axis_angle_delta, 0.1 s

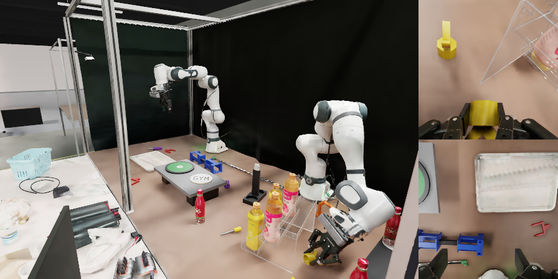R 502 -445 448, -15 -4 -99, 4 -100 3, 87. L 539 846 66, 47 -44 -76, -37 -88 29, 39. Camera 1284 1222 755, -56 -78 -28, -82 58 0

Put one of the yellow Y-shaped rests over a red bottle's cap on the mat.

right gripper: 8.7
left position: -1.4 -0.8 3.2; rotation: -0.27 0.96 -0.02 2.6; gripper: 0.0
